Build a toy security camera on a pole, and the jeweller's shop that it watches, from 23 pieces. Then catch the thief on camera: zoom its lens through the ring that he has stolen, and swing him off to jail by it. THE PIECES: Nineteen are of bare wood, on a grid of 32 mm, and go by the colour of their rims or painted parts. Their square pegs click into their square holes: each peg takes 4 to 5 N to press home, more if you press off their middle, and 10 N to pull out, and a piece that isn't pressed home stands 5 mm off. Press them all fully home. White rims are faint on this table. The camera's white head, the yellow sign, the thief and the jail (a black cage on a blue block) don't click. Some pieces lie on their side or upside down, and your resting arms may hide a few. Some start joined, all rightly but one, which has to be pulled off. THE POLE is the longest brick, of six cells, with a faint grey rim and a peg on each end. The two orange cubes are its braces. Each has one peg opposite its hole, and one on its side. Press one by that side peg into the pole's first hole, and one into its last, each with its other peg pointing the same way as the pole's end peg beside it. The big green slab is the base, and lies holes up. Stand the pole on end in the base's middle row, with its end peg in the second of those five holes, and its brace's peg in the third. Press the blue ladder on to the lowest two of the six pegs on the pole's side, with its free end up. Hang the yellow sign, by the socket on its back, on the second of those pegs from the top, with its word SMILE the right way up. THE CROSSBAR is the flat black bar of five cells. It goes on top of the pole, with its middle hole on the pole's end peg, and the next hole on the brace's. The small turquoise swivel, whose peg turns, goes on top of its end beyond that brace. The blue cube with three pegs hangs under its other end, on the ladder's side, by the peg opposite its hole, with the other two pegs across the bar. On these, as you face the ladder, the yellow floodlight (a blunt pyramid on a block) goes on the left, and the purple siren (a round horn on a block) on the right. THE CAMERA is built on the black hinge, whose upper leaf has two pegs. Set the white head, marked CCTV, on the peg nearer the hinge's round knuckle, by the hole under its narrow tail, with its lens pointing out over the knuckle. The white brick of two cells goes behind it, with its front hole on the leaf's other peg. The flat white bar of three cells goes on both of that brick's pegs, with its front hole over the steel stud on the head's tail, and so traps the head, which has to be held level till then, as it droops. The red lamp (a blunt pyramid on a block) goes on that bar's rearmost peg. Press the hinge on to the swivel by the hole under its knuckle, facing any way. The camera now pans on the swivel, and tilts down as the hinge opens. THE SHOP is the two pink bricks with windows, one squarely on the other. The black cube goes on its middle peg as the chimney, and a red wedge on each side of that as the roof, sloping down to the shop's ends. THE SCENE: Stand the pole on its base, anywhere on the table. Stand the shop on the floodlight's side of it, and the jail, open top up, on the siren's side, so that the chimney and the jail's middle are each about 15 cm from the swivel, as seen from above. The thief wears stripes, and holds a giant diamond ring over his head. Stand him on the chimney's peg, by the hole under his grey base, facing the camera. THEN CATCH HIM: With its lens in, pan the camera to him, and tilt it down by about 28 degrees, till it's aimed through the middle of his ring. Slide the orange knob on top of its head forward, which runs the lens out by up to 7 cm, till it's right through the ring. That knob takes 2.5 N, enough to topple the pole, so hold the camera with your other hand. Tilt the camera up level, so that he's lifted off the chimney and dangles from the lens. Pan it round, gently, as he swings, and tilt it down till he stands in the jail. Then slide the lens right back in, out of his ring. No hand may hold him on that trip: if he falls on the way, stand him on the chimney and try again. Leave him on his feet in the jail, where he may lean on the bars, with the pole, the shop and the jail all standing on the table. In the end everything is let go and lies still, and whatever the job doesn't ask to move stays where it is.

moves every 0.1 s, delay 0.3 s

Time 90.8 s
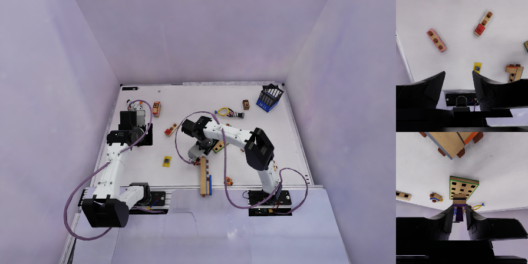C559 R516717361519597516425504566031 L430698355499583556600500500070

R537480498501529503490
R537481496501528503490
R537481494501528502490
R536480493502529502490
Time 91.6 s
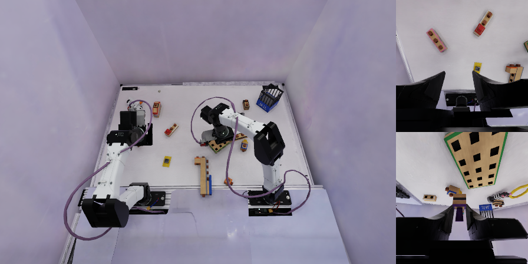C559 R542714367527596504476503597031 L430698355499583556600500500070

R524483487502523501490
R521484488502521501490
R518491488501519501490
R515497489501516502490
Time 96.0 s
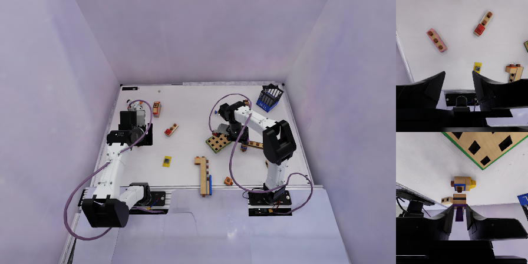C559 R560718363527596494525500597031 L430698355499583556600500500070

R502505499
R502504499
R502504498
R502504498
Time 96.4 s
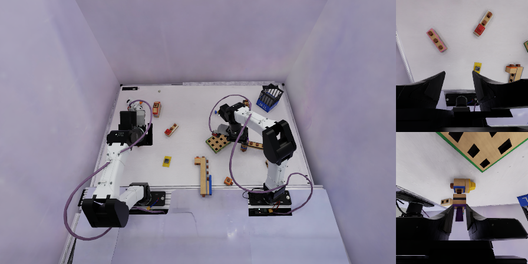C559 R560720363526596494525499597031 L430698355499583556600500500070

R502504498
R502504498
R502504498
R502503498
R502502498
R501502499
hold
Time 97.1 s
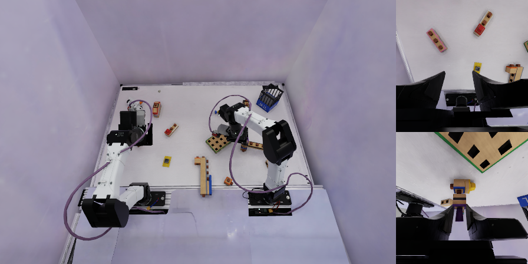C559 R560720363526596494525499597031 L430698355499583556600500500070

hold
hold
R502501499
R502501499
R502501500
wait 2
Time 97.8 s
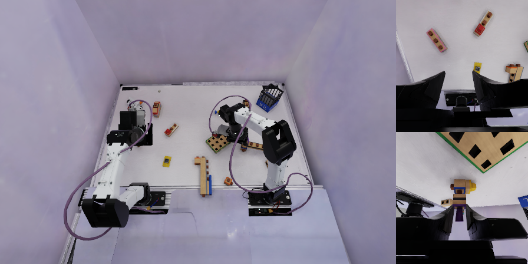C559 R560721362527596494525499597031 L430698355499583556600500500070

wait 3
R501503500498500499490
R501506499
R500506499
R500509499496500498490
R501512498495500497490
R501512498495500497490
R501514497494500497490
R501515497494500496490
R501513497495500497490
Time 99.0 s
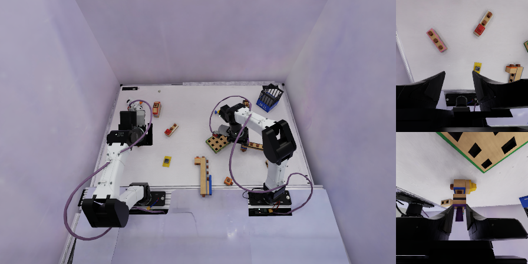C559 R560722362527596493526500597031 L430698355499583556600500500070

R501511498495500497490
R501509498496500498490
R501508498496499498490
R501508498496499498490
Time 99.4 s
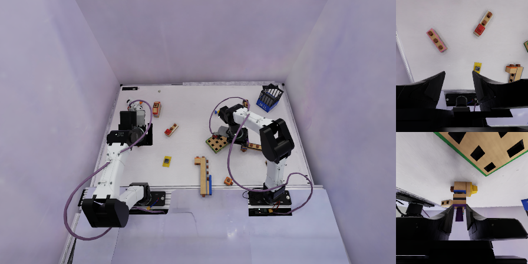C559 R561724362528595491526502597031 L430698355499583556600500500070

R501508498496500498490
R501508498497500498490
R501508498497500498490
R501508498496500498490
R501508498496500498490
R501508498496500498490
R501508498497500498490
R501508498496500498490
R501508498497499498490
R501508498497499498490
R501508498497500498490
R500508498497500498490
R500508498497500498490
R500508498497500498490
R500507498497500498490
R500508498497500498490
R501508498497500498490
R501507498497500498490
R500507498497500498490
R500508498497500498490
R499507499500500502490
R497506500503501505490
R494510501503501507490
R491513502503501508490
R491512502501501507490
R489514503501500507490
R488516502500500507490
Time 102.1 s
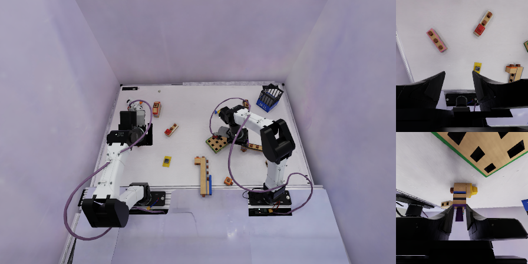C559 R561724362527596492526501597031 L430698355499583556600500500070

R486518502500501508490
R485520503499501509490
R483523503499501509490
R482525504499501510490
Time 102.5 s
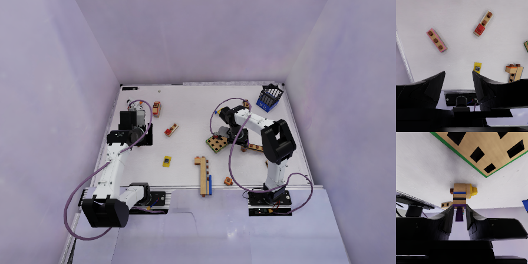C559 R561725362526596493527500596031 L430698355499583556600500500070

R481526504499501510490
R481526504499501510490
R481526504499501510490
R481526504499501510490
R481526504499501510490
R481526504499501510490
R481526504499501510490
R481526504499501510490
R481526504499501510490
R481526504499501510490
R481526504499501510490
R490513502500500505490 L504494500500504503493
R499501500500500500490 L507488501500507507493
R500500500 L507488501500507507494
R499489501 L511482501500511511500
R498477503 L512480499499513515500
R492461502501501504490 L515473498499517520500
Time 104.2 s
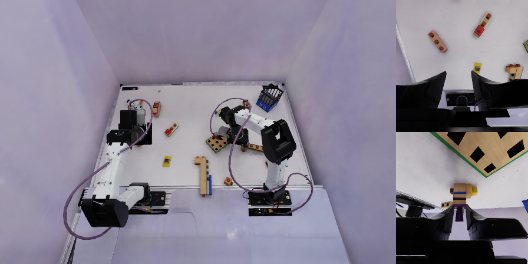C559 R561725362526596493527500596031 L431696356499582557600502498064

R487446501500502507490 L516469498500518522500
R475452496499504513490 L513468495501517523500
R466462491498506519490 L511468494501516524500
R458474486496508523490 L510467492502516525500
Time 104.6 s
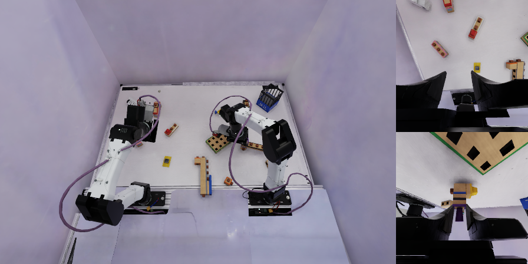C559 R559721363524597493527500596031 L437688358499580560598514484063

R452479485494508525490 L510466492503516525500
R447477487495508527490 L509465490504516525500
R444475488495507528490 L508465490505515525500
R455479489496505522490 L501475491504510520500
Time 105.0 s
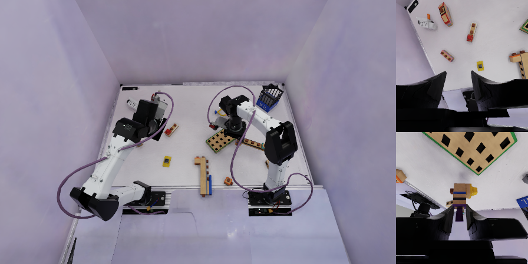C559 R551712364508599492531505595031 L444676358497576565588533466063

R455476489495505523490 L501475491505509520500
R452473490495504524490 L502473491506510520500
R458474492497503521490 L502476493505509518500
R453473491496503523490 L506471492507511518500
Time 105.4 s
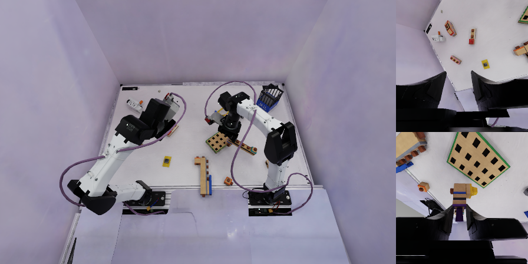C559 R540708362486598487535517592031 L450665356496571570575549455063

R450474489495502525490 L504469490508511520500
R456476492496502522490 L502474491507508517500
R452476492496501525490 L506477491507510518500
R448475493496501528490 L506480492506510521500
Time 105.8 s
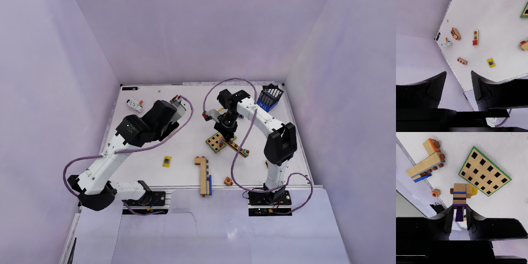C559 R531704360471594483536527589031 L454657354496566575562561451063

R444473491494500531490 L513491493504513525500
R442472489493499532490 L519501494501514527500
R446471486492498531490 L518513495499513529500
R450471484491497530490 L517518496498513529500
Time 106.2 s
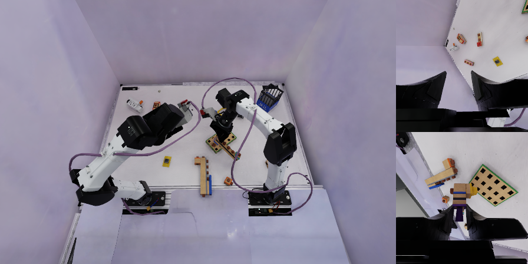C559 R522701358455587479533538587031 L460650351498560580547571448063

R456471483492496528490 L518520494498514529500
R460470484492496527490 L518522493498514530500
R465469484493495525490 L518523492498514531500
R468468485494495524490 L519524491498514531500
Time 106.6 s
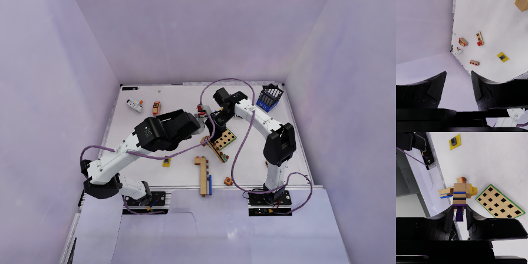C559 R510698356437573474524550583031 L468653350498561579522577441063

R472468485495494522490 L517523490499515531500
R476469485495494521490 L516521488500515531500
R479471485496495518490 L515520487501516531500
R482473486496495517490 L515519487502516531500
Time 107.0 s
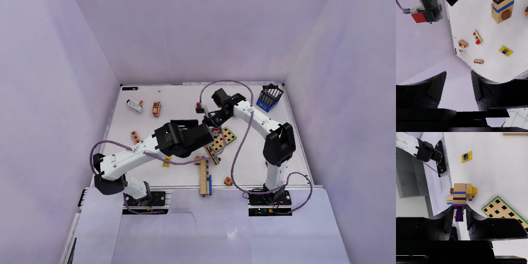C559 R504695354427561469515558580031 L477659347496564577495577436063

R485475487498495514490 L514520486503516532500
R487476489499496512490 L513519486503516532500
R488477490500496511490 L512518485504517532500
R489478490500496510490 L512517485505517532500
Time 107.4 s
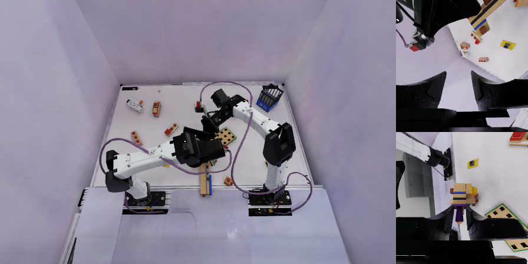C559 R500693352422553466509563578031 L485666343495564577469572438063

R490479490500496510490 L511516484506517531500
R490479490500496510490 L511516483506517531500
R490479490500496509490 L510516483506517531500
R490480490500496509490 L509514483507517531500
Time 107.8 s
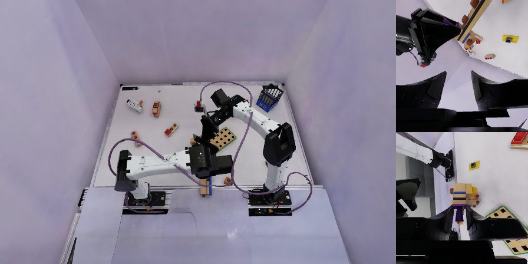C559 R500692352422551465507563577031 L492672338493563578444562445063

R490480490500496509490 L507513483508517530500
R491480490500496509490 L506511484508517530500
R491480491501496509490 L503511489508515528500
R491480491500496509490 L502511495508514526500
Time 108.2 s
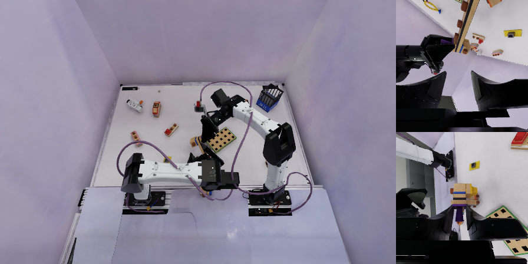C559 R500692352422551465507563577031 L498679332493560580425549456063

R491480491500496509490 L498511504508511522500
R491480491500496509490 L497509509507509517500
R491480491500496509490 L498507511506507513500
R491480490500496509490 L497504511506505510500
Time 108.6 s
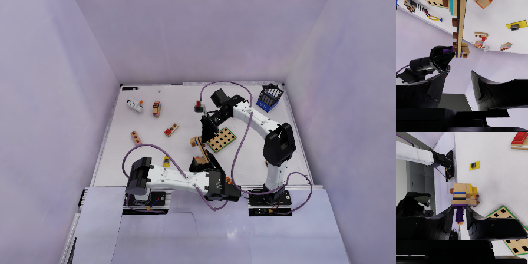C559 R500692352422551465507563577031 L501683328493557582413537467063

R491480490500496509490 L495501513506504508500
R491480491500496509490 L493500513506503507500
R491480491500496509490 L492498511506503507500
R491480490500496509490 L491496511505502506500
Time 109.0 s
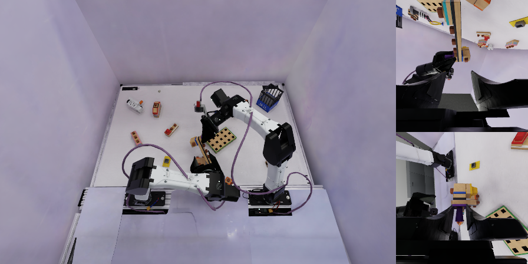C559 R500692352422551465507563577031 L502687330493555583408529473063

R491480491500496509490 L490495511505502506500
R491480491500496509490 L489494509505502506500
R491480490500496509490 L489492507505502506500
R491480491500496509490 L490490504505502505500
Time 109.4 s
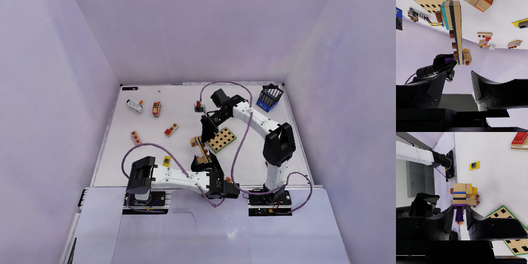C559 R500692352422551465507563577031 L503690332493555583408528474063

R491480491500496509490 L489490504505501505500
R491480490500496509490 L489490504506501505500
R491480491500496509490 L489490504506501505500
R491480490500496509490 L489490504505501505500
